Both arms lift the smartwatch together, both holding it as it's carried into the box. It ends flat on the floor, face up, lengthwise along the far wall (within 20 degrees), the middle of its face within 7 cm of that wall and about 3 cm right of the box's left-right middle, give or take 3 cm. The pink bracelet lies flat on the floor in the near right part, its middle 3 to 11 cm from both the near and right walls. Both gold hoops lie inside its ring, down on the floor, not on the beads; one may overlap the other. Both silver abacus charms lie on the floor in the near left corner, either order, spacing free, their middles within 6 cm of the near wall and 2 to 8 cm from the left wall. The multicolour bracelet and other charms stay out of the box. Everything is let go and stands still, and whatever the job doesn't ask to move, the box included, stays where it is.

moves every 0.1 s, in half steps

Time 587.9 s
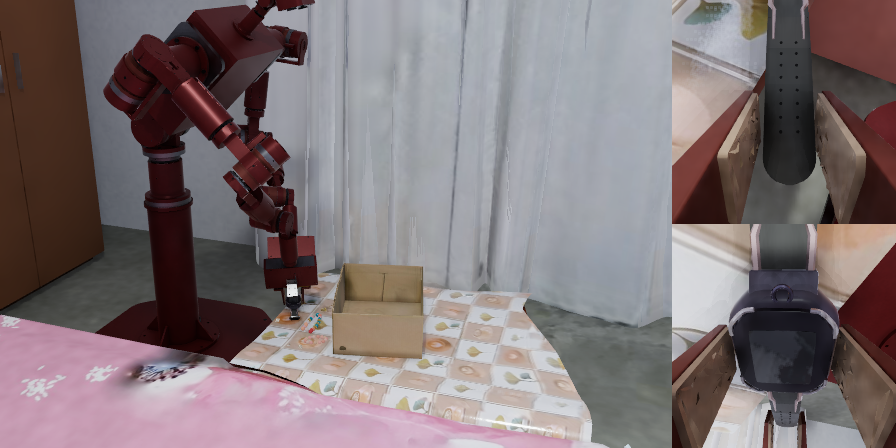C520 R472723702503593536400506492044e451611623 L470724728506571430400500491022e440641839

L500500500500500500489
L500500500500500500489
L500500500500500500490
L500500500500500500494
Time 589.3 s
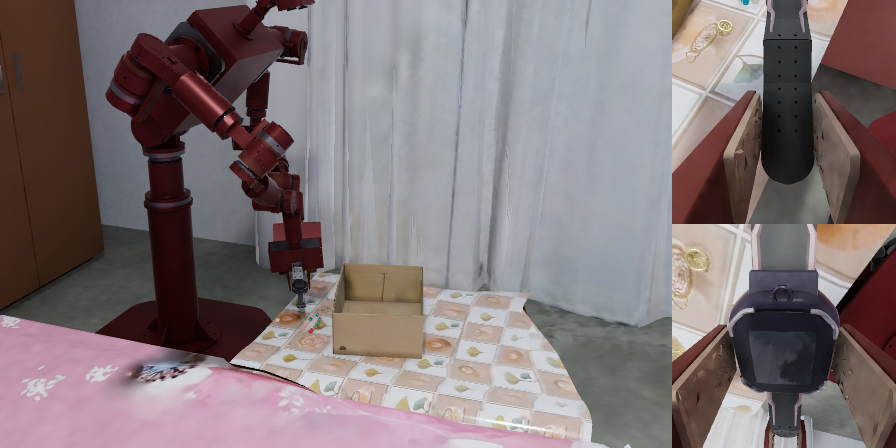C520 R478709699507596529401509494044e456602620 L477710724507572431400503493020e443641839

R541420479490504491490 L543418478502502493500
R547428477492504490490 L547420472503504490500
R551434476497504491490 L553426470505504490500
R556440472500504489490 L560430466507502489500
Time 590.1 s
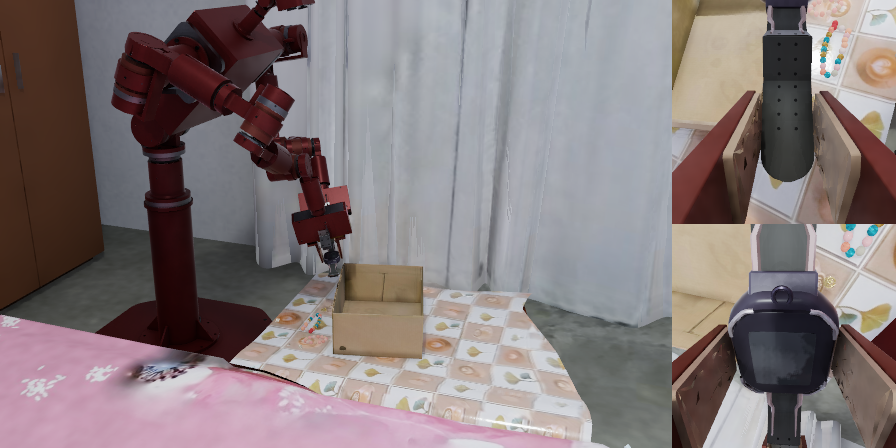C520 R501683688524594526403525499044e460584609 L501681712516577438402519498021e463642822

R564452466503504486490 L566436459510502486500
R545466478503502490490 L547456471507502489500
R529482485502502495490 L527474482502500493500
R522488490502502495490 L521482486502500495500e545486488
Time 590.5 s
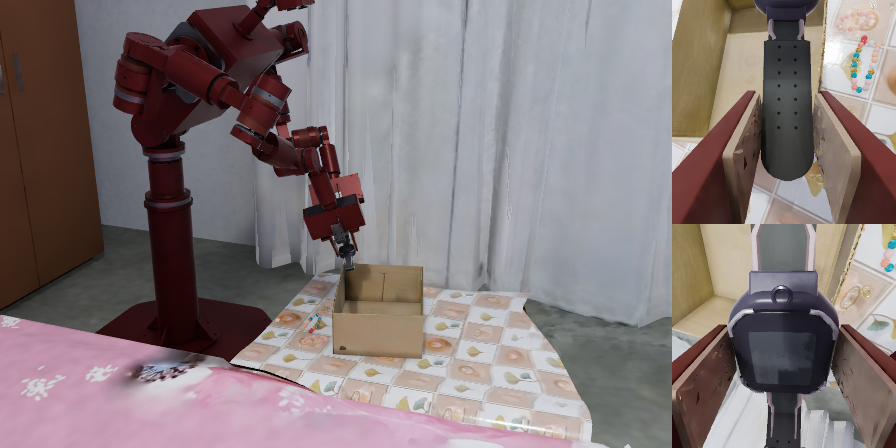C520 R510677683530591527405531500044e459579606 L509673706520578441403525500021e473639814

R522488490 L521484488e554484489
R521488488501502497490 L523482487504502494500
R514490493 L516488490
R516500492501500496490 L516496490501500497500
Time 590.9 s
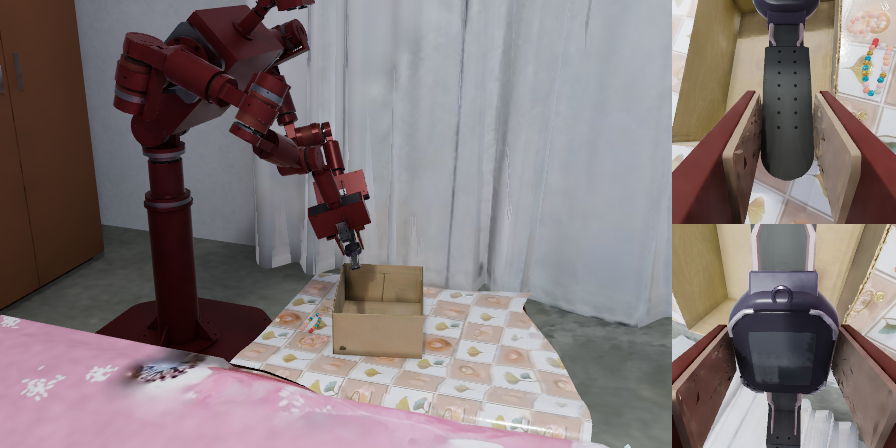C520 R514675681533591527406534501044e459578605 L513670704522579443404527501021e480636811

R522506490502500495490 L521502486502500495500e536486494
R524508489 L524502485502500495500e544482493
R524506489501502497490 L525502487502502495500
R513502495 L514502491
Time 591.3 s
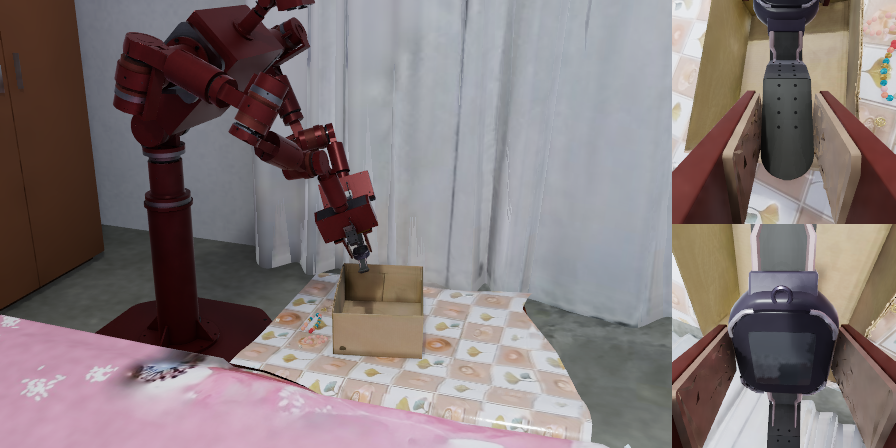C520 R519676678535589528407536501044e459578605 L517670701525579444405530501021e486633809

R509510497501502497490 L510508492501500497500
R514520493 L513516493503500497500e523488498
R514524493501502497490 L514520491e529486498
R515522495 L516520490
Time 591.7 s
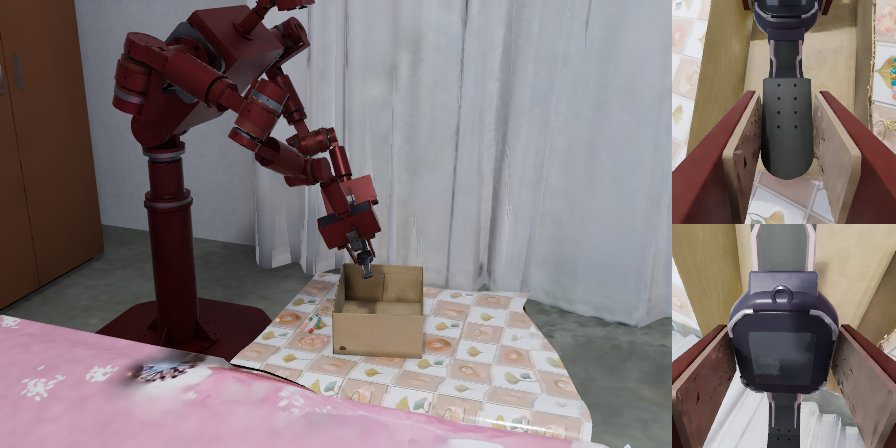C520 R521680677537589528407538502044e458581605 L520673698526579444405532501021e490632808

R509514497 L511512494501500497500
R508514497 L509514495
R509522495502500499490 L511520494
R511524496 L511522494501500497500e519490500
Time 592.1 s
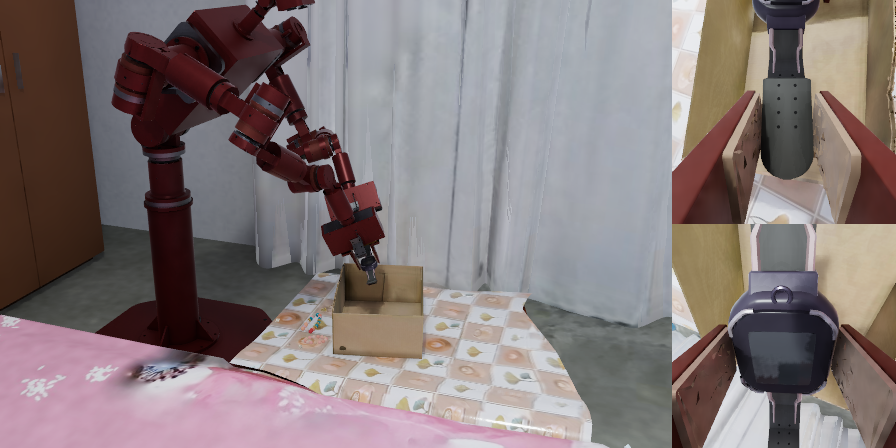C520 R524684676538588528408539501044e458583606 L522678698527579446405533501021e490631808

R511524496501500497490 L511522494e522488496
R508516497 L509514495
R508516497 L509516495
R511522496 L511520494501500497500
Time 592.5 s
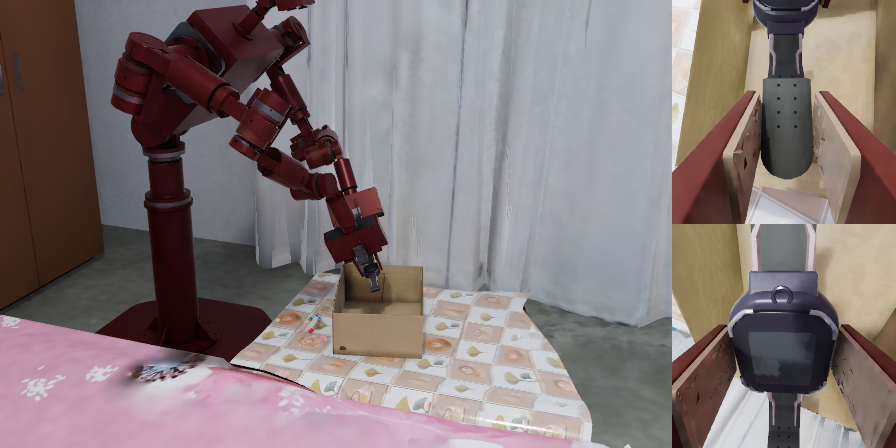C520 R526688675539588529408540501044e458586608 L524682697528579446406534501020e493630807

R511524496 L511522494
R509524497501500497490 L510522492e514490493
R506516498 L509514495e517488494
R508516497 L509514497501500497500
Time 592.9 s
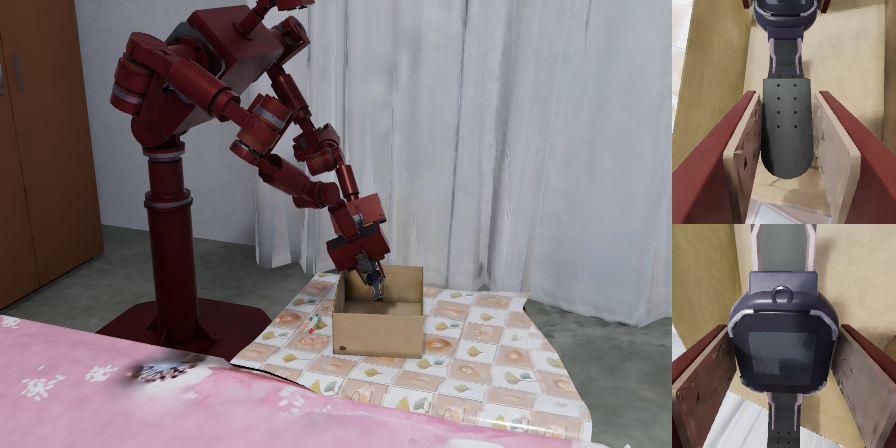C520 R528692673539587529409541502044e458589610 L526685695528579446406535502020e494628805

R511522496 L511520494
R511524496 L510524492
R511524496502502499490 L510522492501500497500
R508516497 L507514495e512488492
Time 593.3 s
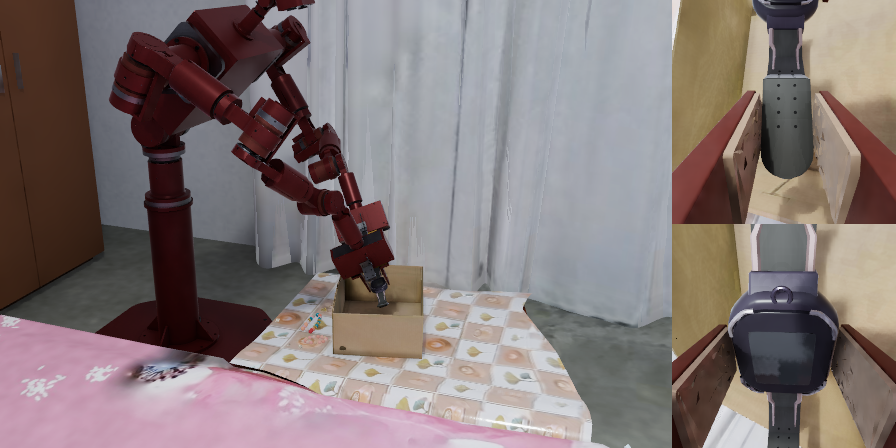C520 R530697672540587529409542501044e458592612 L528690695530580447407536501020e494628804

R506518498 L507514495e516488490
R511522496501502497490 L511520494
R511524496 L512524492502500499500
R509526495 L512522492501498497500
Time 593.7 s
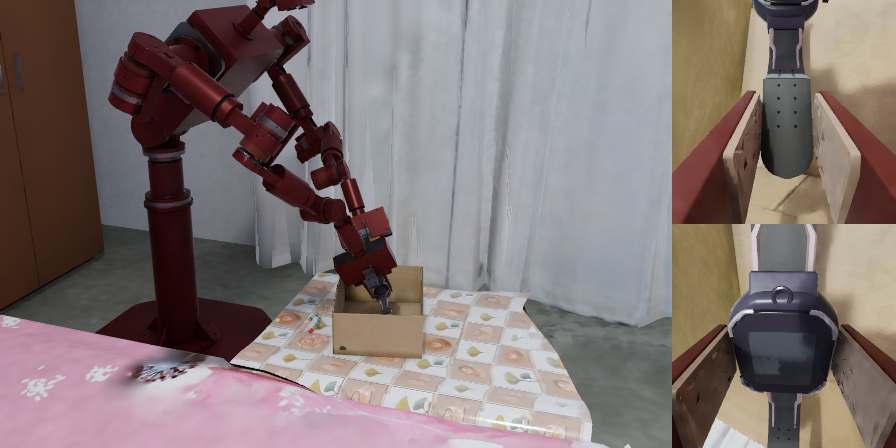C520 R532702671542586529410543502044e458594615 L531695694531580448407537502020e496626802

R506516500 L507512495
R508516499 L505514496e509490490
R511522494502500499490 L511520494502500499500e509486484
R511524496 L514522493
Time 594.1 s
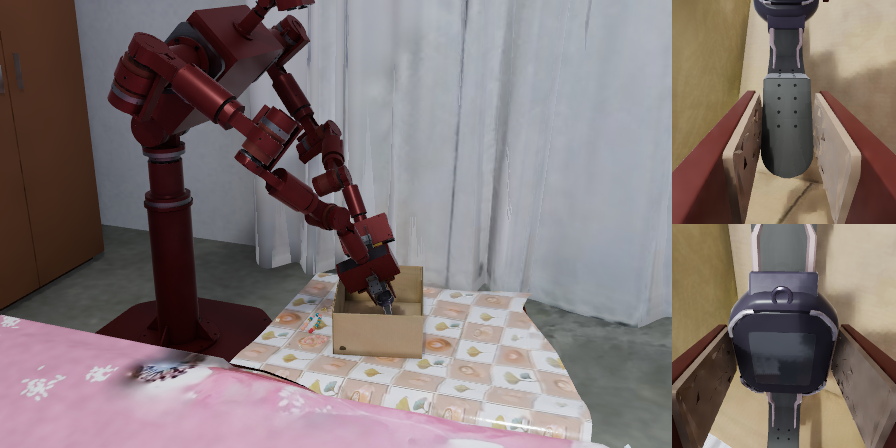C520 R535706670542586530410543501044e459597618 L532699693532580449407537501021e496624799

R509524497 L510522492
R506516500 L506514494501500497500
R506514500501502497490 L506512494
R509518497 L506516494
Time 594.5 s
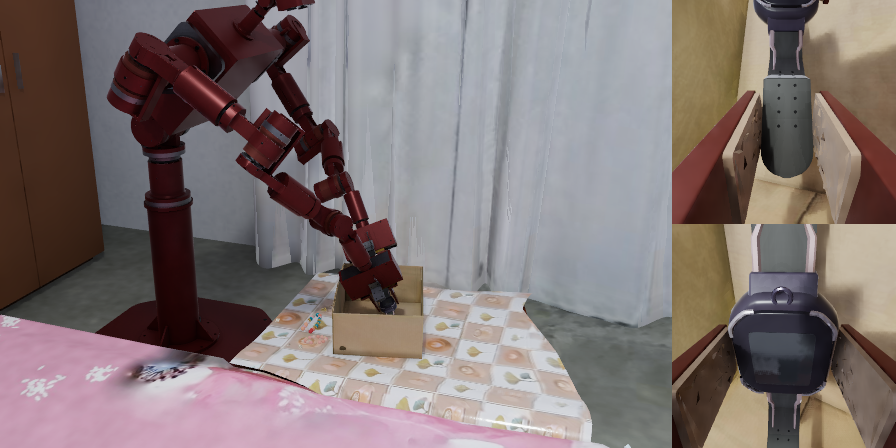C520 R536710669543585530410544501044e459599622 L534702691532580449408538501021e494623795

R508520497 L506516494e505488485
R506516500 L507514495e507486485
R506514500 L509512495
R506512498 L507512495501500497500
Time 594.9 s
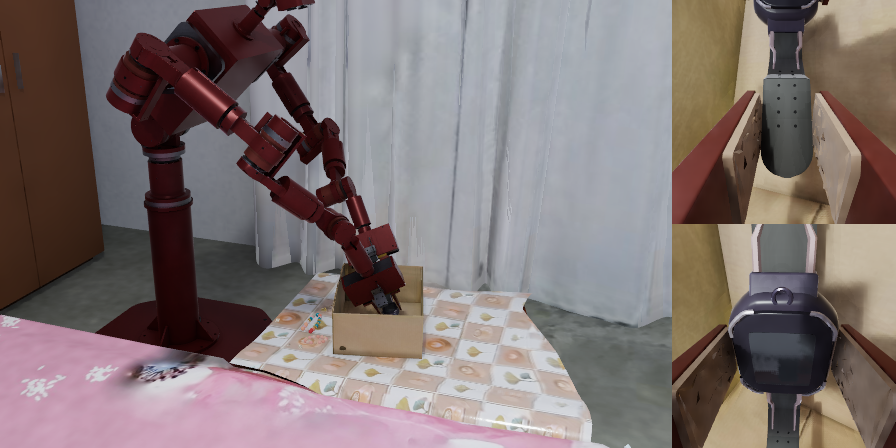C520 R538713668543585530411545501044e459602625 L535705691533580449408538501021e495622793

R504510499 L503508497
R504510499502502499490 L503508497
R504510501 L505508496
R504510501 L503508497e506488487
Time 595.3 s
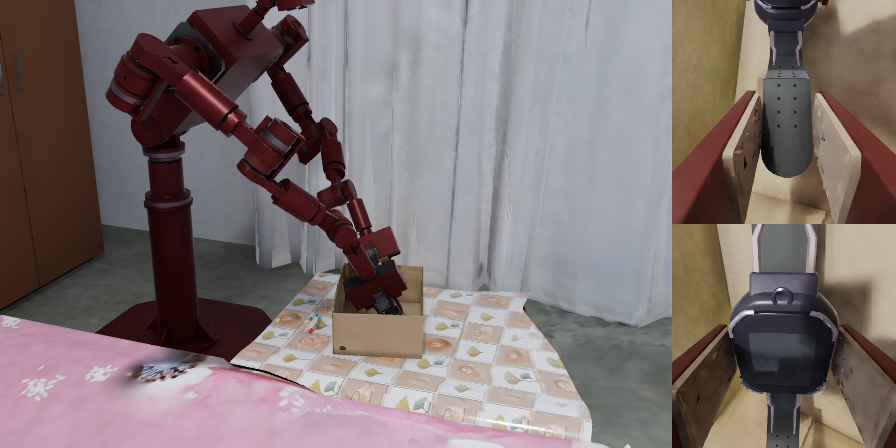C520 R539715667544585530411545501044e458604628 L536707690533580450408539501021e493621790

R503508501 L503508497e507488489
R502506499 L506506498
R502506499 L504506499
R502506499 L501504497
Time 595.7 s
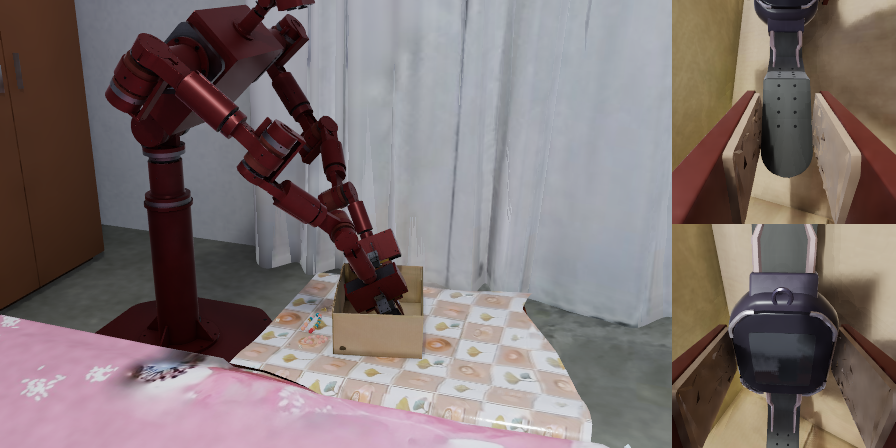C520 R540716667544585529411546501044e458606631 L537709689534580450408539501021e493619788

R503506501 L501504497501500497500
R503506501 L502504499
R500506500 L501504497e506490492
R500504500 L504504499e507488491
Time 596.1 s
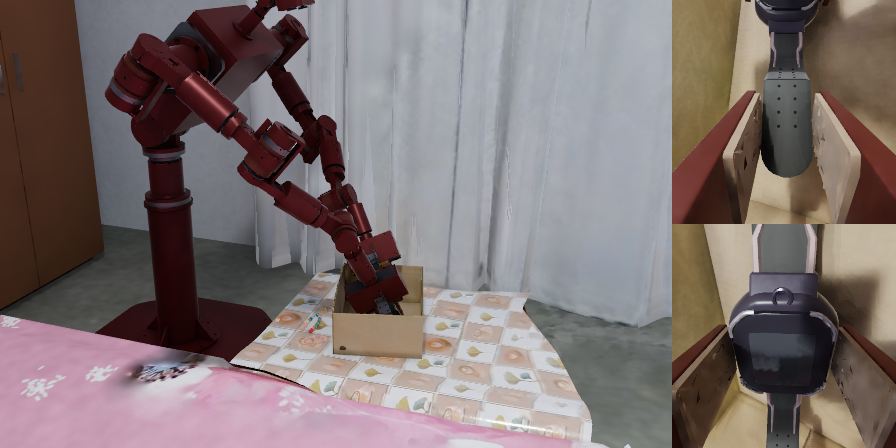C520 R540718666543585529411545501044e458607633 L537710689534580450408540501020e492618786

R503504501502502499490 L506502498
R503504501
R502504499 L501502497
R502504499 L502504499
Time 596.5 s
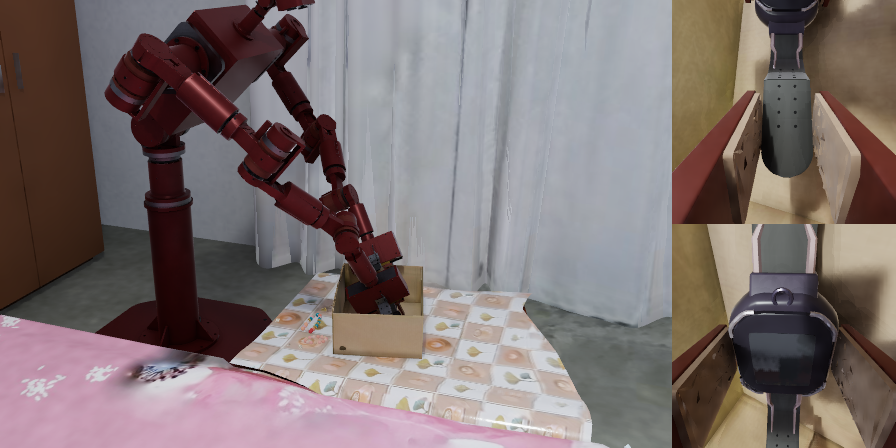C520 R541718666544585530411546502044e458608634 L538710689534580450409541502020e492618785

R503504501 L501504497
R500506500 L502504499
R500504500 L502504499e503490490
R500504500 L502504499e505490490
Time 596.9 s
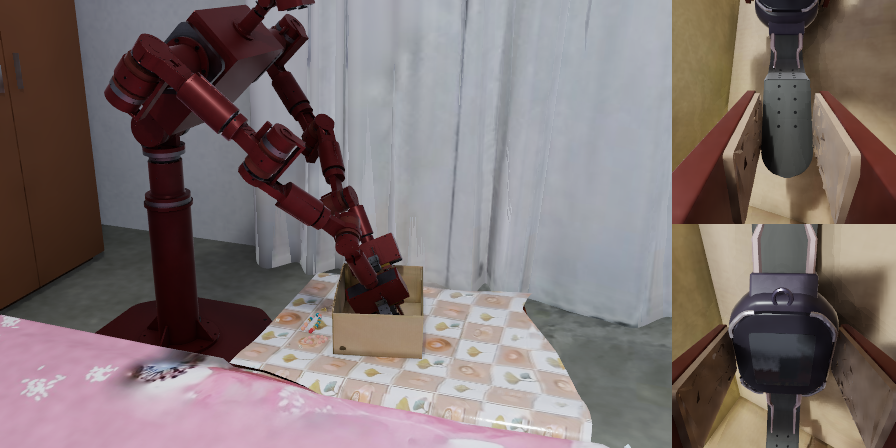C520 R541720666544585530411546501044e458608637 L538711688534580450408540501020e491617783

hold
hold
hold
hold
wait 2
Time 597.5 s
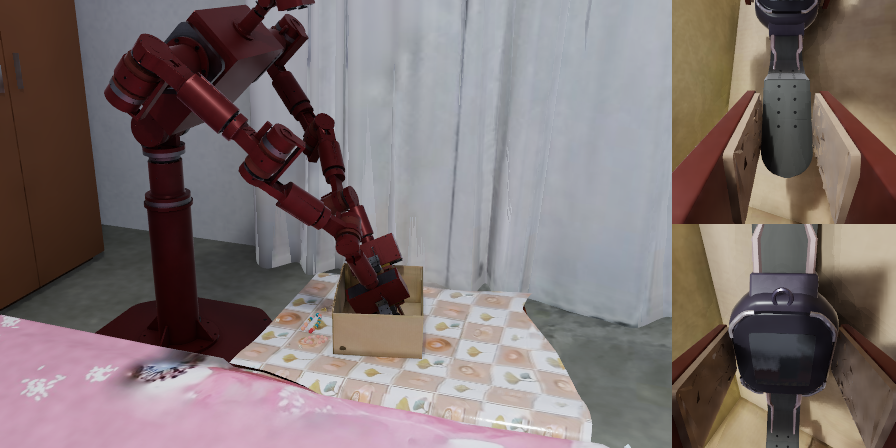C520 R541720666544585530411546501044e458608638 L538711688534580450409540501020e491616783

L500500500500500500516
L500500500500500500516
L500500500500500500505
hold
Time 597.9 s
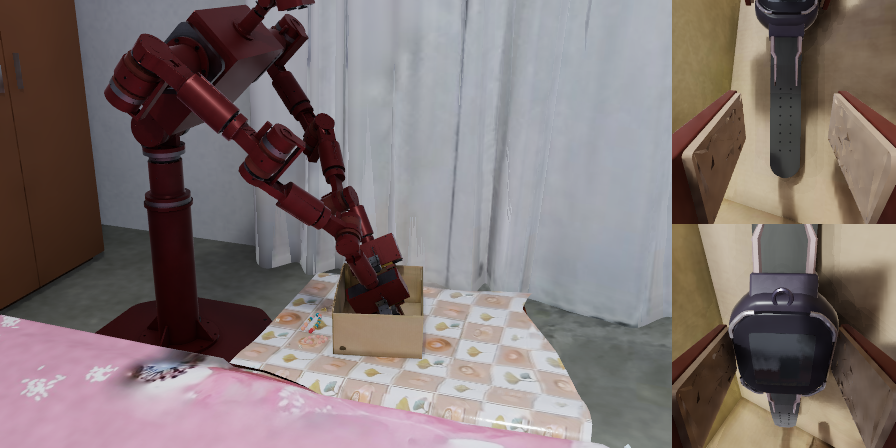C520 R541720666544585530411545502044e458608638 L538711688534580450409540501036e491616783

hold
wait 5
R503500497497502499490
R506500494494506500490
R506500494494506500490
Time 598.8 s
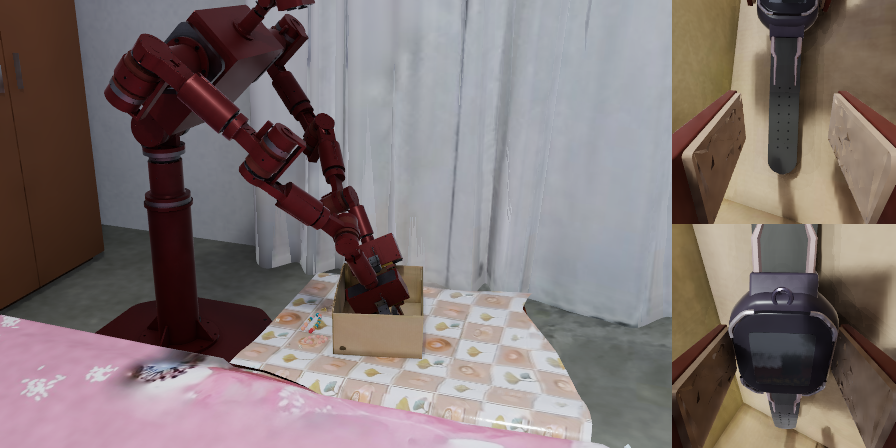C520 R541720666544585527411545505044e458608638 L538711688534580450409540501036e491616783

R507500495494506500490
R507502495494506500490
R506500498494504500490
R503500497
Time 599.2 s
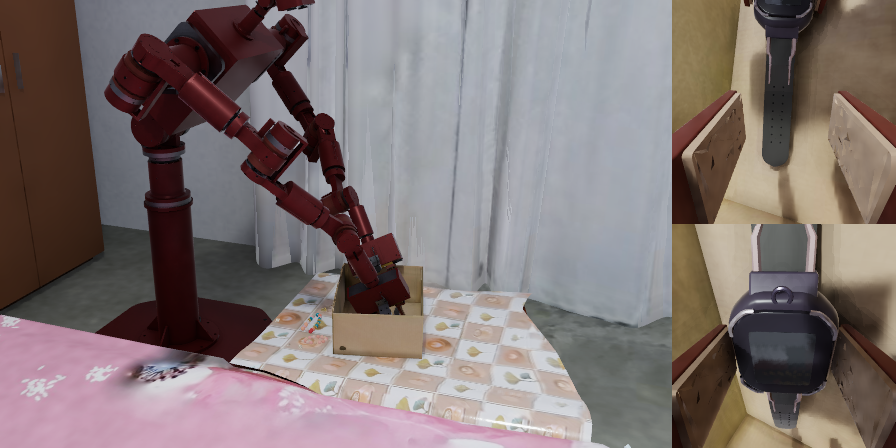C520 R542721665545587522411545506044e459608640 L538711688534580450409540501036e491616783

R505500496496502499490
R505500496496506499490
R505500496
R505500496496504501490
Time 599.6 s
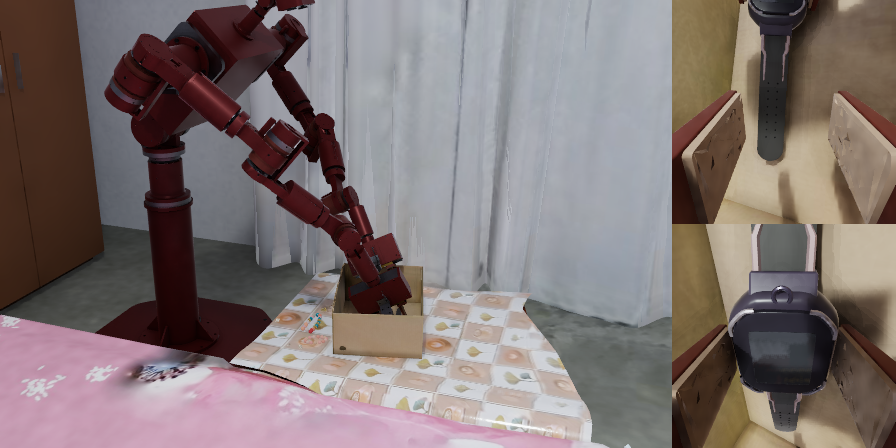C520 R543720664546587518411545508044e459608641 L538711688534580450409540501036e491616783

R503500497496506501490
R503500497496504499490
R503502497496504499490
R504502494496504501490
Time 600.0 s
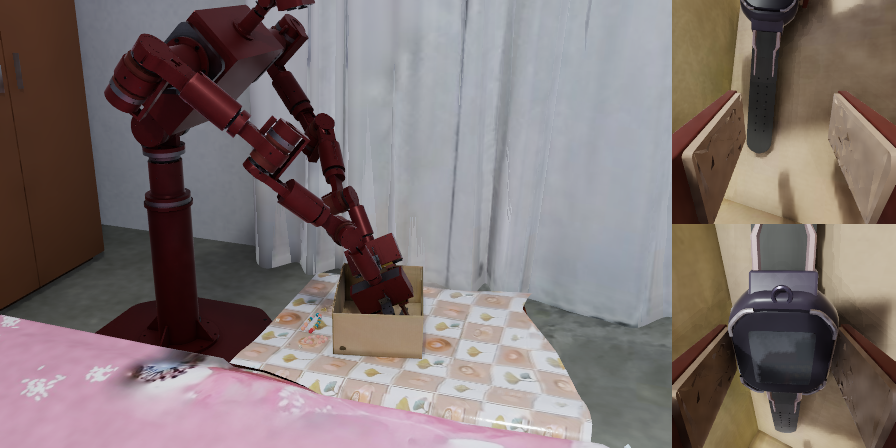C520 R545720663546588514411545510044e460607643 L538711688534580450409540501036e491616783

R506500498496504501490
hold
hold
hold
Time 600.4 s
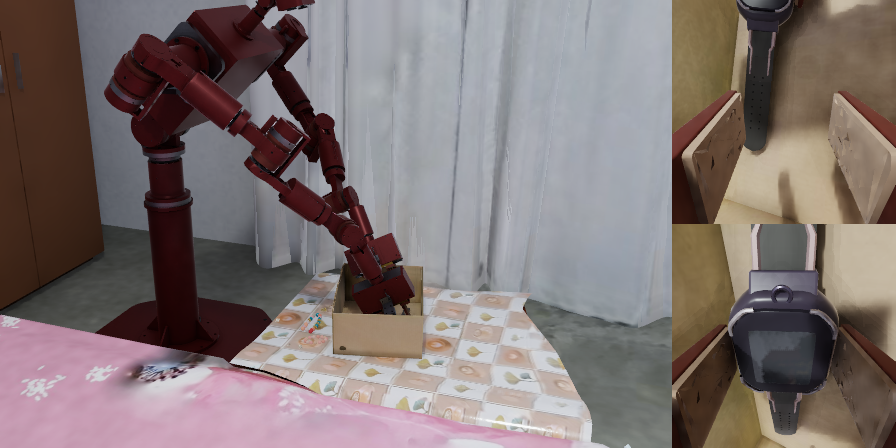C520 R545720663546588512411545511044e460608646 L538711688534580450409540501036e491616783

hold
hold
R499500498498500501514
R499500498498500501514
R500500500500500500505
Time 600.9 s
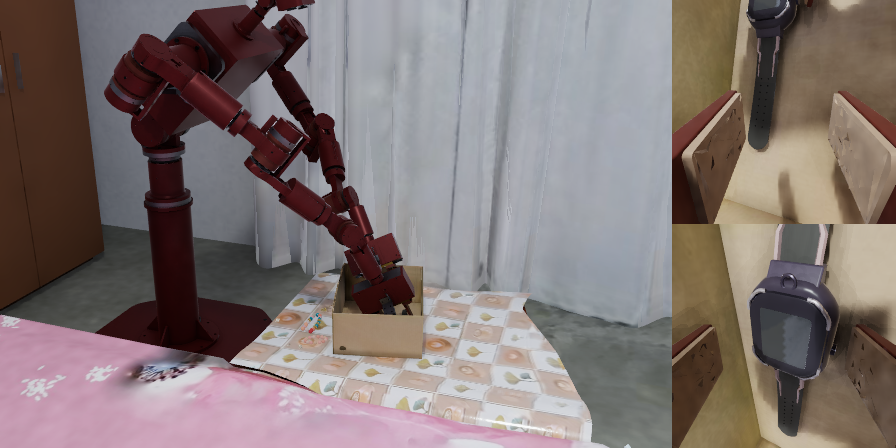C520 R545720663546588511411545511057e460607645 L538711688534580450409540501036e492616783

hold
hold
hold
R490480497500502500500 L496472506
R479458495500504500500 L492446513
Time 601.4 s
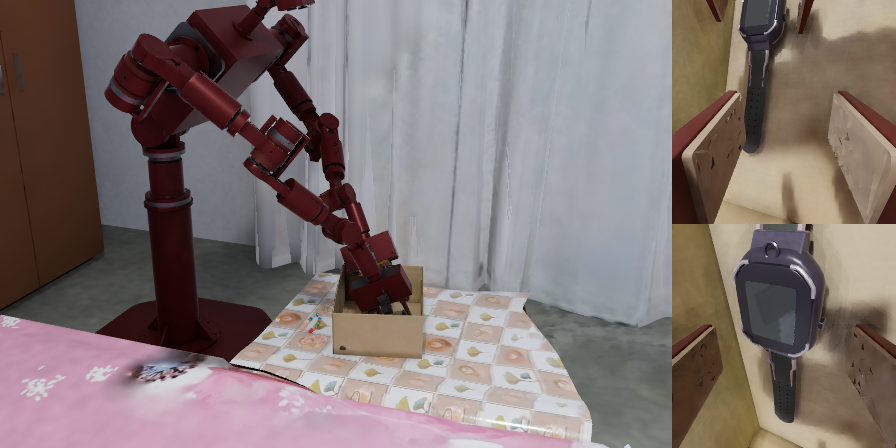C520 R543718665545588512411544514057e460606640 L535707688533580450408540502036e496616786

R481464483498502501500e503470420 L499450515
R490480489498502501500 L501468515
R494486496501508502500 L498476513
R494486496501506502500 L501476515
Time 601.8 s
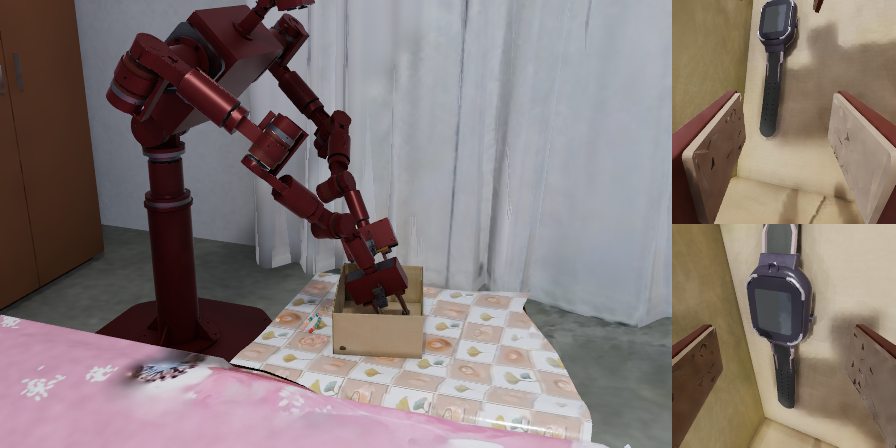C520 R540713663545589510411543516057e460602630 L535700691534580450409540503036e504616794

R492486496501506502500 L501476515
R492488496501506502500 L498474513
R492488496501506502500 L499474515
R495492498 L501484510
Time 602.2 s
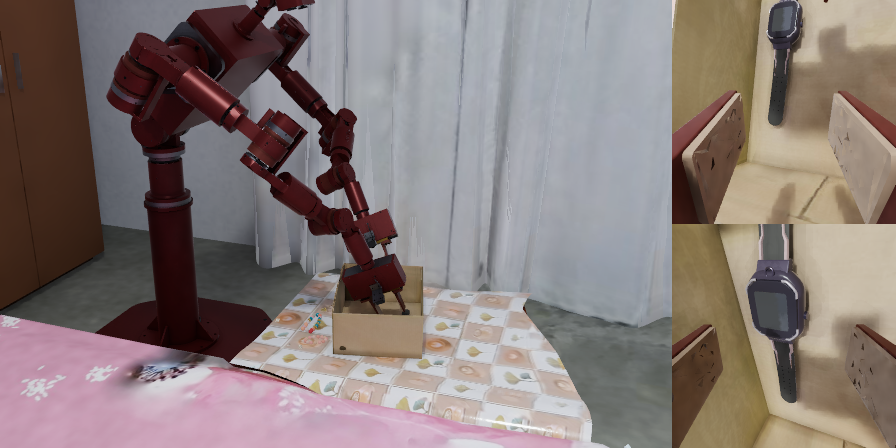C520 R539711662544589509411542520057e460600626 L535695694534580450409540503036e508615799

R494492496501506502500 L502488512
R490488497503508503500 L500484519
R490486497503508501500 L504482522
R490488495501508502500 L504482522
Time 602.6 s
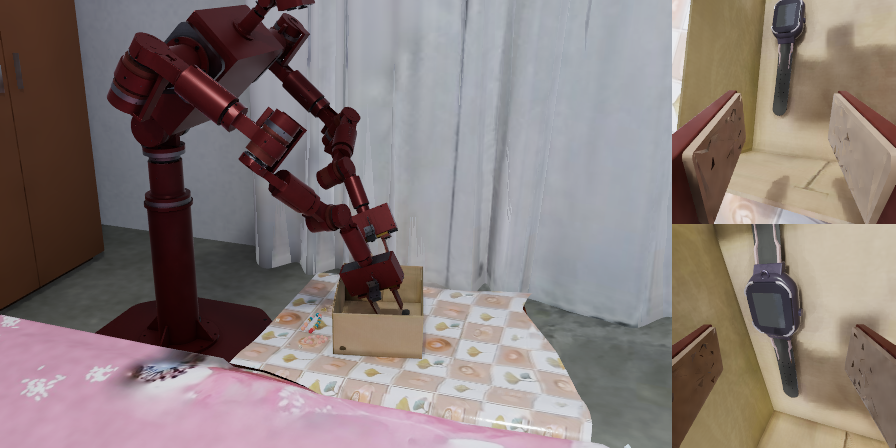C520 R537709662543590508412540525057e460599624 L535693697534580450409540503036e511615803

R488488496501506502500 L504482522
R488488496503508501500 L504482522
R488488496501508504500 L502482523
R492492496 L501488515
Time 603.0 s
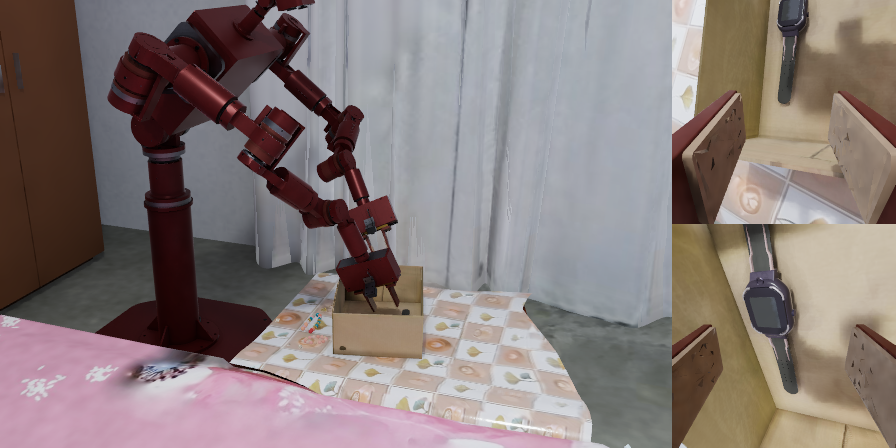C520 R534706661542591506413538530057e460597620 L535689702534580450409540503036e514615809

R493490498501506502500 L503488516
R486490497503508501500 L503484520
R486488497503508501500 L504484524
R485488495501508502500 L502484523
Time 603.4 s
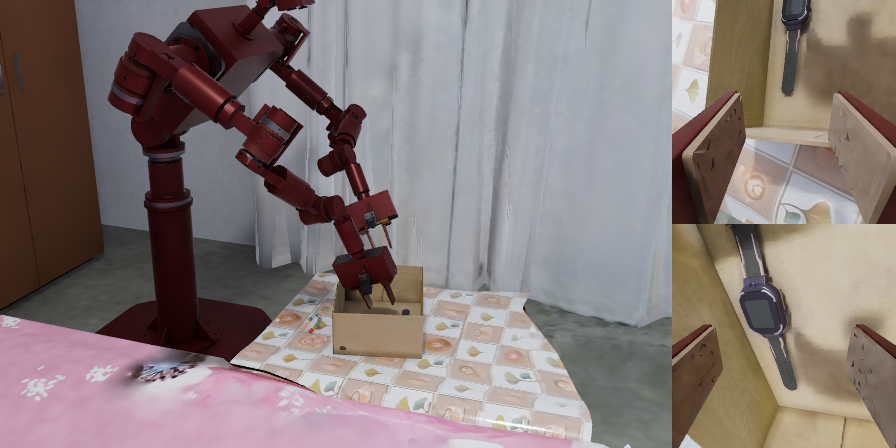C520 R531704661540591505414536536057e459596618 L535686706534580450408540503036e516614813

R486488497501506502500 L502484523
R484488497501506504500 L504482524
R485488495503508503500 L504482524
R490492497503506501500 L502488516
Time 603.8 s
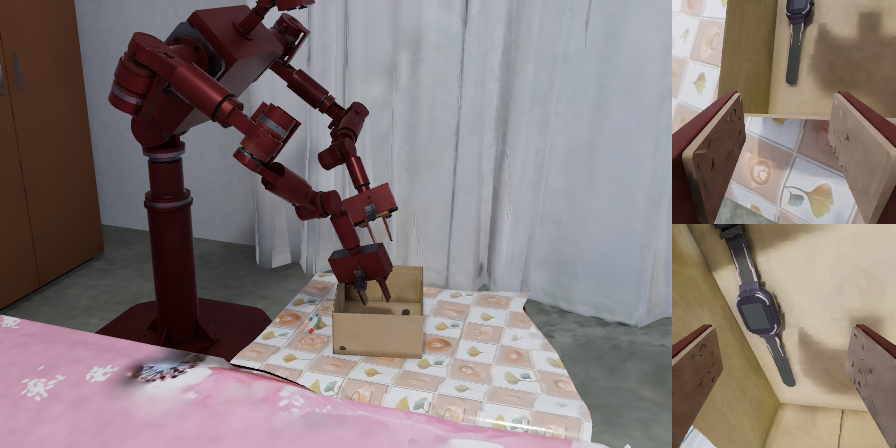C520 R528702660539592505415534541057e458594615 L536682711534580450408540502036e518614818

R490492495500506500500 L502490516
R486490497501508502500 L503486520
R483488495501508504500 L504484524
R483488495501508502500 L504484524
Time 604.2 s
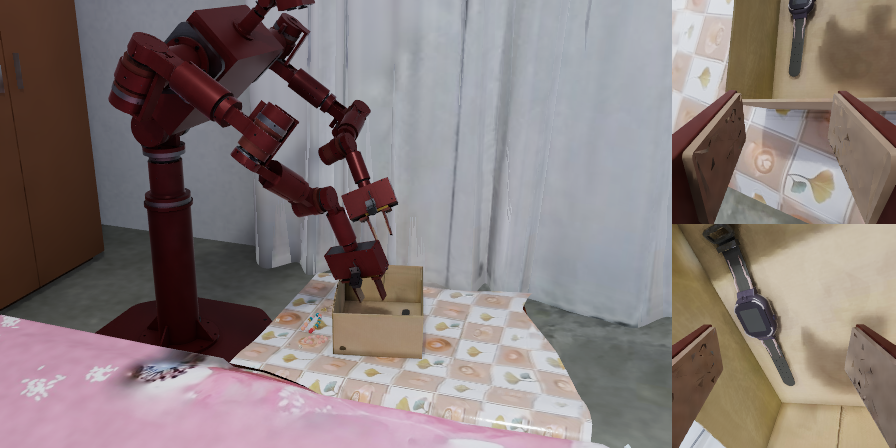C520 R525700660538593503417532546057e458593613 L536679715534580450408540502036e520613822

R483488495501508502500 L502484523
R484488497503508501500 L502482523
R484488497503508501500 L502482525
R488492496 L504488518
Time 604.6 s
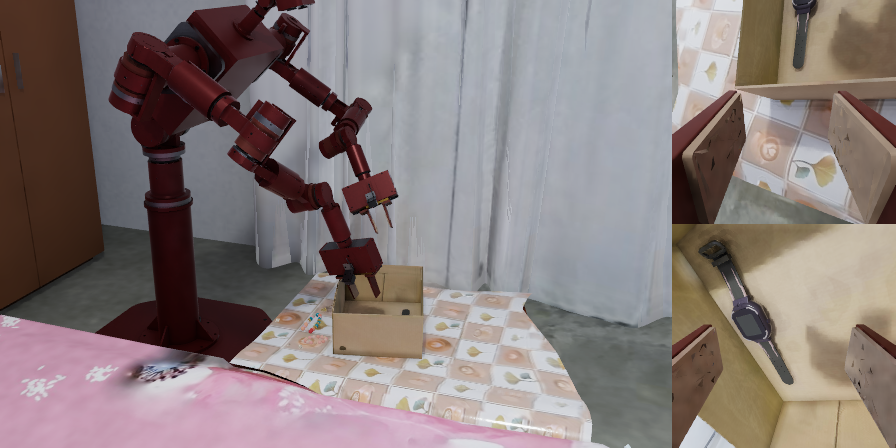C520 R522697659537593503419530551057e457592610 L537676720534580450409540502036e521612827

R490492497501504502500 L503490516
R486490497501508504500 L501486521
R483488495501508504500 L502484523
R482488496503508501500 L502484523
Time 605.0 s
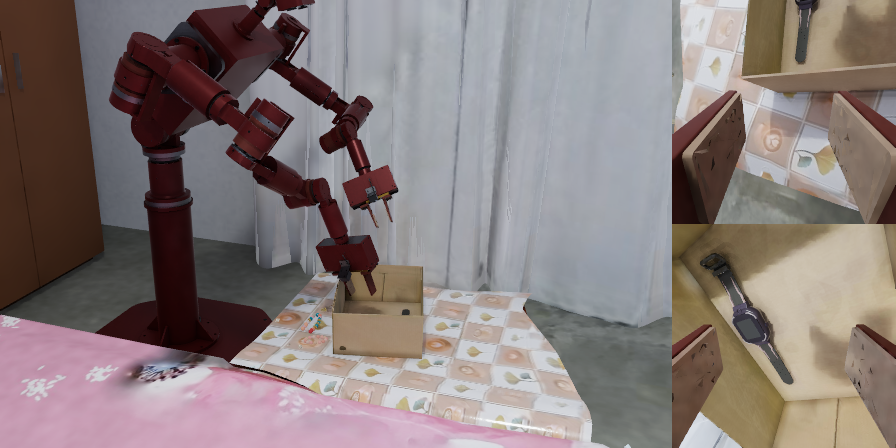C520 R519695658535594502421528555057e456591608 L537673724534580450409540503036e522611831

R483488495503508501500 L502482523
R483490495501508502500 L504482524
R484490497501508502500 L504484522
R489492498 L502490516
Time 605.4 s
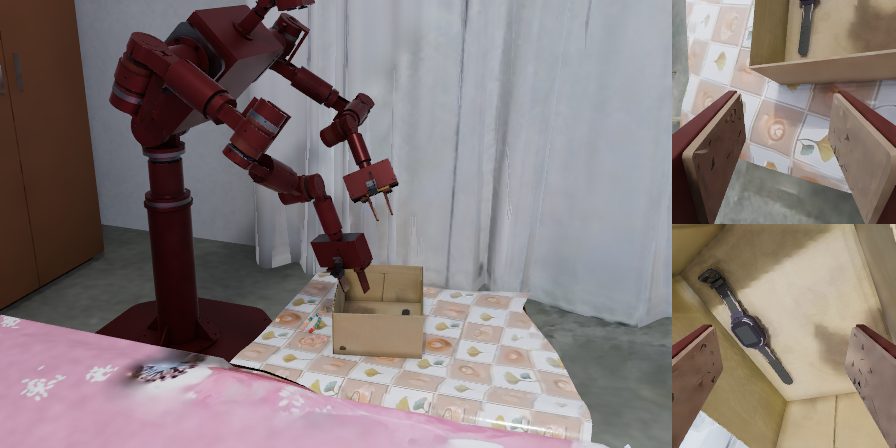C520 R515693658534594501424527559057e455590606 L537669728534580450409540502036e523609836

R490492497501504502500 L501490515
R489492498501506504500 L502488516
R489492498503506501500 L503490516
R491494499503504501500 L503492514
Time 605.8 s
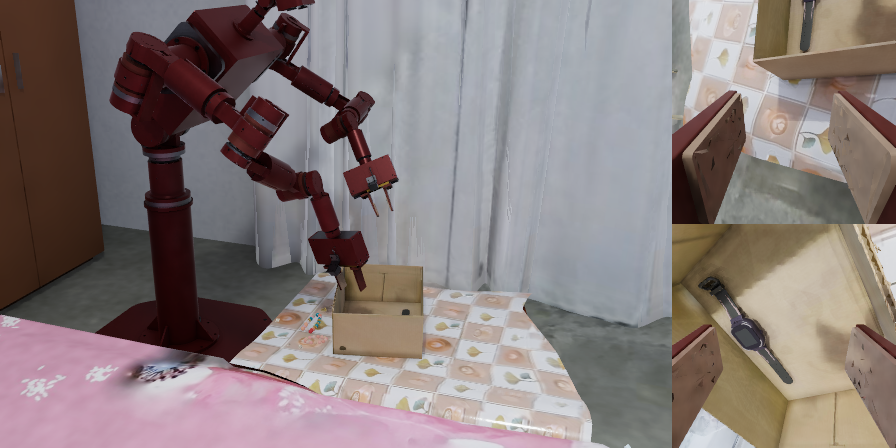C520 R513692658533595501426525562057e454589604 L537667731534580450409540502036e524609838

R493494498501504502500 L502492512
R493494498 L501492510
R493496498500504500500 L501492510
R495496498 L501492508
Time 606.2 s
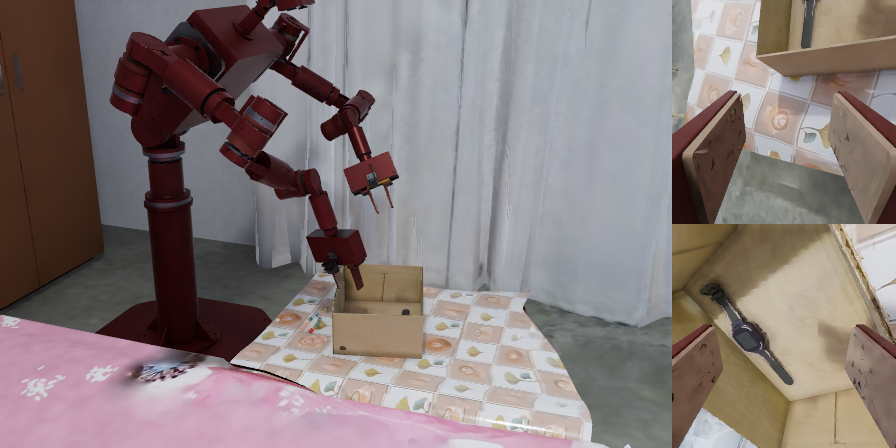C520 R512691657532595500427524564057e454589603 L538666733534580450409540502036e524608841

R495496498501502502500 L501494508e492510507
R495496498 L501496508e491512505
R496496499500502500500 L498498507
R496498499500504500500 L500496506
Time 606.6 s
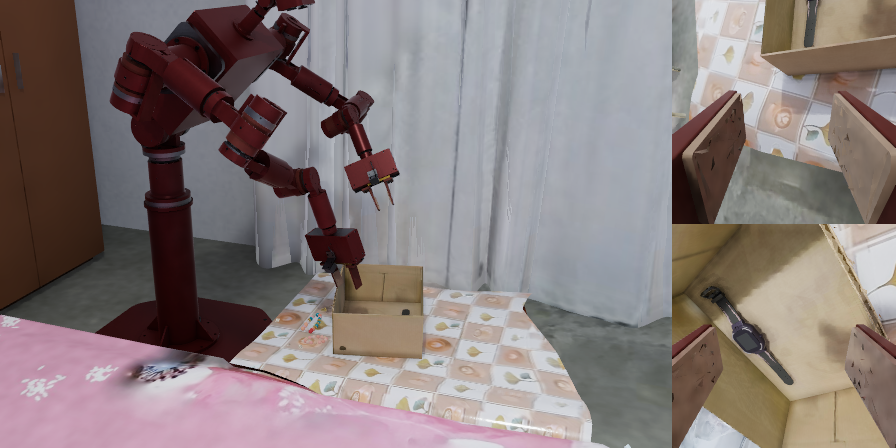C520 R511690657531595500428524565057e453588603 L538664734534579450409541502036e523609842

R496498499 L502496506
R496498499 L501496504
R497498499 L499498504
R497498499501502502500 L499498504
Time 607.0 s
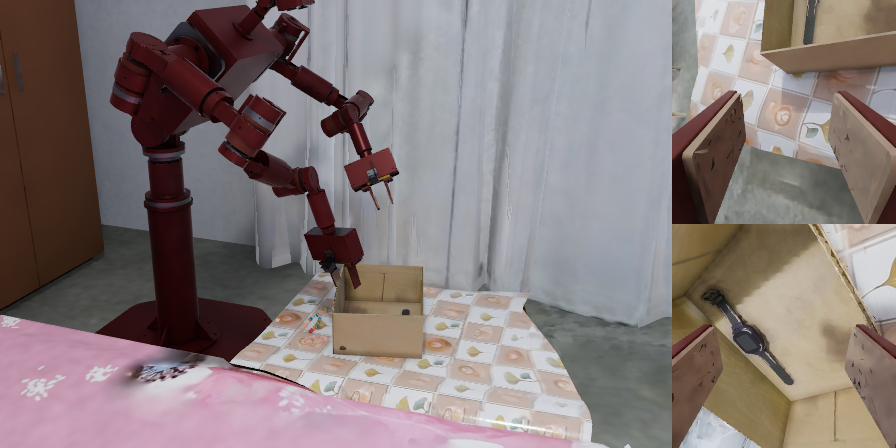C520 R510689657531595500429523566057e453588602 L538664736534579450409541502036e523609843

R497496499 L501498504
R497496499 L501496504e492510503
R498498501502502499500 L501496504e491512503
R498498501 L498500505
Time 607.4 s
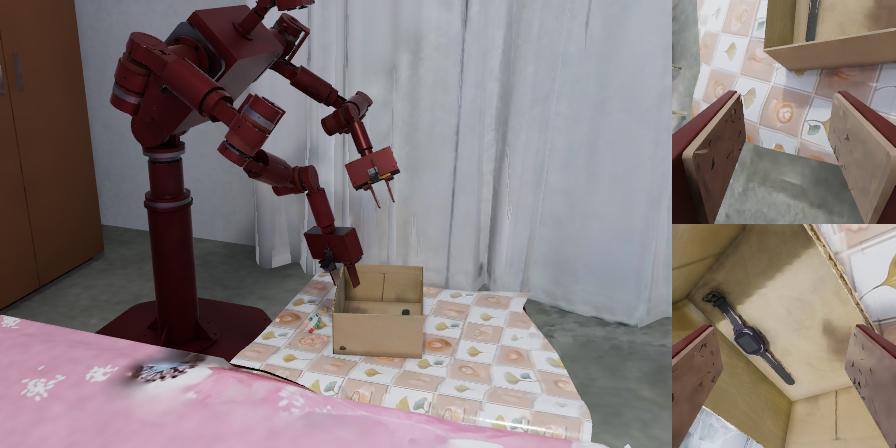C520 R509689656531595500430523567057e453588602 L539663737534580450409541502036e522610844

R497498499 L499498504
R496498499 L501496504
R496498499500502500500 L499498504
L499498504
